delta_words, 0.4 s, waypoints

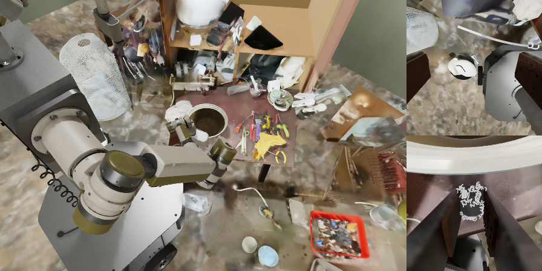R -36 1223 759, 10 97 21, 91 0 -41, 19. L -403 854 1047, -1 100 1, 69 1 -72, 84. Camera 1249, 0 83 55, 100 0 0

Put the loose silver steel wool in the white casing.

R left 1 up 87 near 6 tipaway 0 close 19 L left 1 down 1 near 2 tipaway 0
